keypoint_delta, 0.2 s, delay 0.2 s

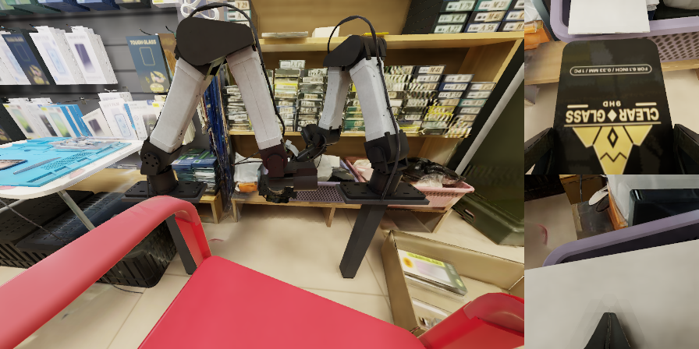R 96 362 668, -72 67 19, 30 5 95, 0. L 55 348 504, 11 66 74, 99 0 -15, 75. Camera 669, 0 50 87, 100 1 0

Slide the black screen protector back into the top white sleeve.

R506513487514516493515517493 L500512510492498502514498501
